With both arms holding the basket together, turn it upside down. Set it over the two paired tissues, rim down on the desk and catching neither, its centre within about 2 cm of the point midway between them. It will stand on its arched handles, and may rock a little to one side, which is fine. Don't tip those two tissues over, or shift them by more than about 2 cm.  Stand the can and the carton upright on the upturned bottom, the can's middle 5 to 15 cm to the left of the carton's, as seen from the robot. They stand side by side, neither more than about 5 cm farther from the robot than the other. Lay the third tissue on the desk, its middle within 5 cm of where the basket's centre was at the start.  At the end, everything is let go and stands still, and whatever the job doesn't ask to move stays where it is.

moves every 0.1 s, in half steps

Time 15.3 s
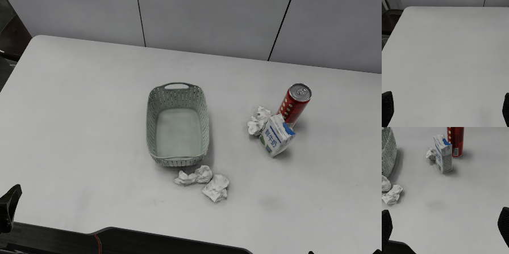C561 R562625261491550586600507506100 L415622285502555583600504495100

L516492524490510504500
L532482548483518509500
L537476553483522509500
L542470562485526508500
L545470568483526507500
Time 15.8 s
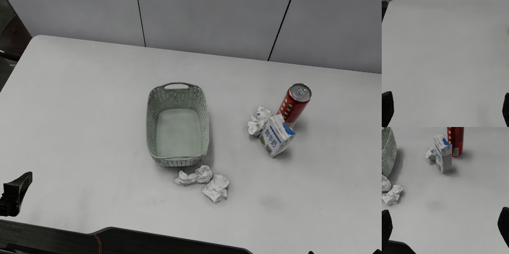C561 R562625261491550586600507506100 L419620293507566574598509483100

L542474564485524506500
L545476566487526506500
L549480569485530504500
L547482566486528504500
L549484567488530504500
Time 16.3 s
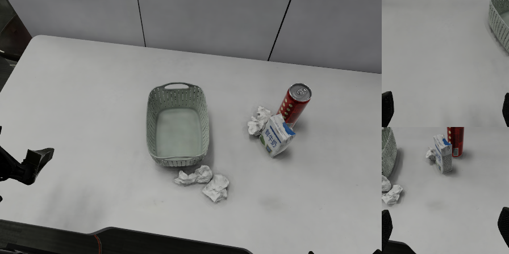C561 R562625261491550586600507506100 L427617304515576563593511465100

L552486571487530506500
L551488565489528506500
L555492564489530506500
L559498566489530508500
L556502560489530508500
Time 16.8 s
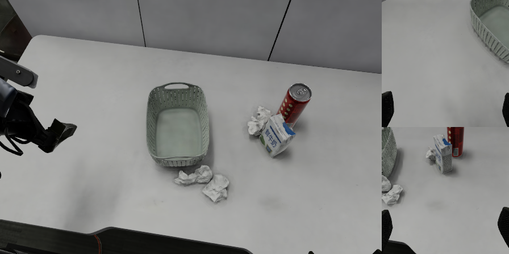C561 R562625261491550586600507506100 L438615319522583551583511445100

L560508557489530508460
L562512559489532510460
L561510555489530510460
L561516555489532510460
L563522553489532510469
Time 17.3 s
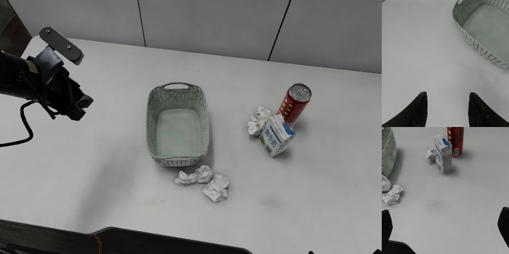C561 R562625261491550586600507506100 L448618330525588540570513430037

L563524551491532509487
L567526550491532507500
L569528550493532507500
L568530548493532507500
L568534546495534507500
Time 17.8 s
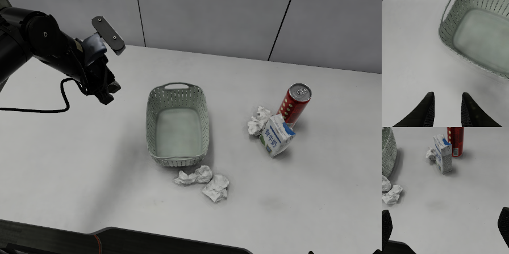C561 R562625261491550586600507506100 L461625343526592529550513415023

L566536546495534507500
L568538546495534505500
L568540544497534505500
L569542542499534504500
L567540538498534502500
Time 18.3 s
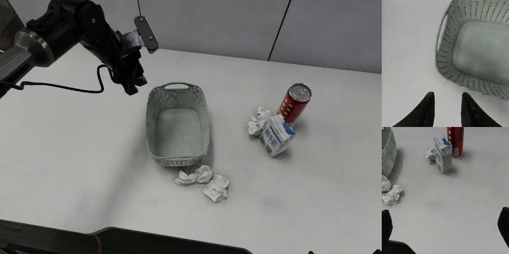C561 R562625261491550586600507506100 L472632353527594522531514406023

L551530526498524502500
L544526519498520500500
L539522516500518500500
L537520516500518500500
L534518513500516500500
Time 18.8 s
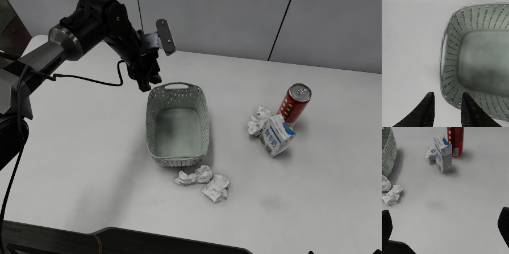C561 R562625261491550586600507506100 L481639360529594519516515402023

L530516508498514498500
L527512504498512498500
L523510503498510498500
L523510503498508498500
L523510503500508498500
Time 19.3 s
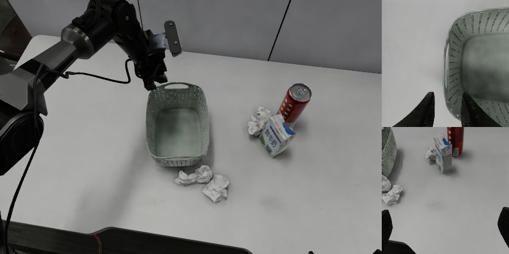C561 R562625261491550586600507506100 L484642362530594517510515402023

L523510503500508498500
L518506499498508498500
L516502498
L512500496
L511500494
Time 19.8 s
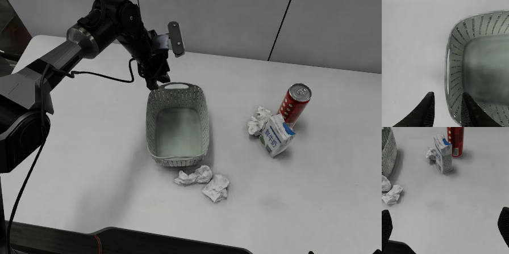C561 R562625261491550586600507506100 L485643363530594517507515401023

L509500494
L509502493
L509500494
L506500497
hold
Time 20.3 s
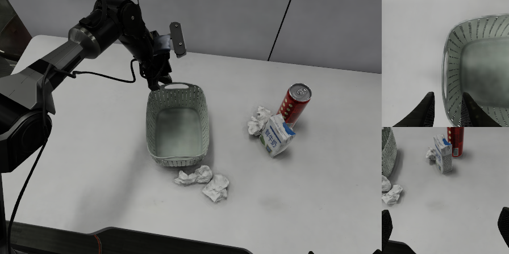C561 R562625261491550586600507506100 L486643362531594515506514401023

hold
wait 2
R492504511490500512500 L514524512
R482508525479500521500 L528548522
R482506527479500521500 L528548522
R477502534480500525500 L523546519
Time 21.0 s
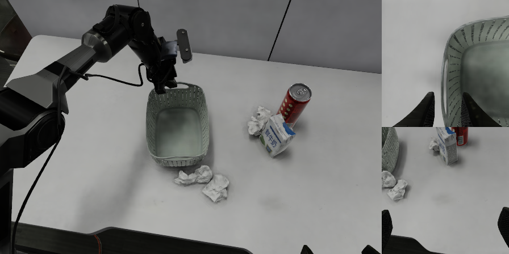C561 R560627264487558580599516505100 L489650364530594513505512401023

R472500539476502530500 L519536517
R469500545471504537500 L515524516506500497500
R465498550470506539500 L510516515
R466498552470506539500 L508508511
R466500552471506537500 L506504509
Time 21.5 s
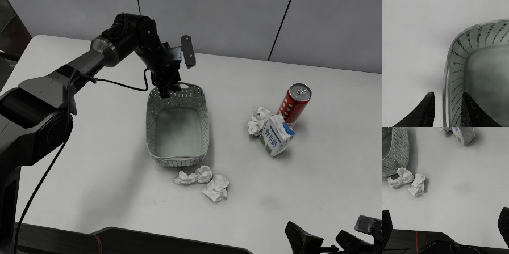C561 R554629272474570567592540494100 L491655365531594513505513401023

R464502552471506537500 L503500508504498499477
R462504553469506537500 L503500506504498499477
R458504557471508535500 L503498506504498499492
R456504557473506533500 L503498506
R454508558476506528500 L503498506
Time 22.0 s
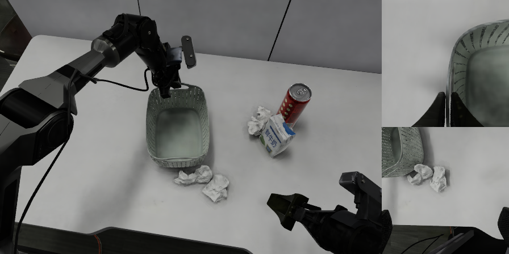C561 R546632281459575551579557480100 L492655365531594514505513401004

R453508560479504523500 L503498506
R449510561481504521460 L501500506
R447510563483506519460 L501500506
R443514564484506517460 L480500503502484500497
R443514564484508517460 L462500500502470500497
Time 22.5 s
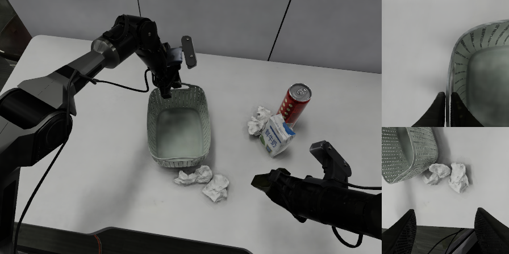C561 R536636292450576541571563469045 L491655365530594516509514401004

R441516564484510517469 L447502498500458500497
R439516564486510516485 L439502495500454500497
R435518565486512516500 L436500494500454500497
R435518565486514516500 L436500490498454500497
R439518562486516516500 L440500489498456502497
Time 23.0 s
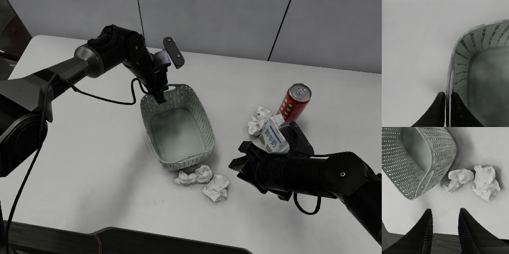C561 R523640303444575536561566457022 L482655363524594525537515408004

R446516555488516514500 L446500488498460502497
R455514548490512512500 L452500489498466502497
R471508533493508509500 L465500493498478502497
R474508526495508507500 L469500493498484502497
R475508524495506507500 L470500492498484502497
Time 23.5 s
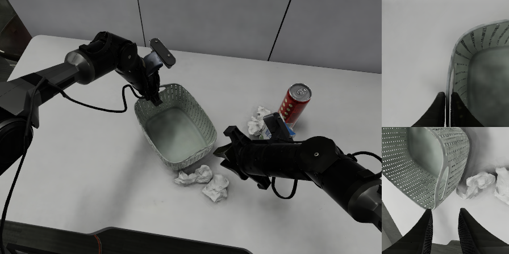C561 R516643310442573536553567449022 L476655361519594530554515417004

R476508526495506507500 L470500492498484502497
R477508524495506505500 L473500494498486502497
R479506521497506505500 L475500494498488502497
R481506519497506505500 L475500496498490502497
R483506519497504505500 L475500496498490502497
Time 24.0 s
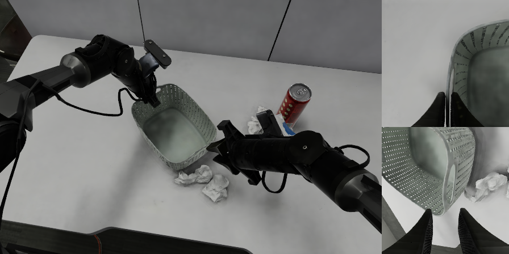C561 R513644313441573536549567445022 L474655360517594531560515421004

R483506519497504505500 L477500496498488502497
R486504516 L479500495498490502497
R490504512 L482498499498494502497
R491502509 L484498499
R493502509 L486500500
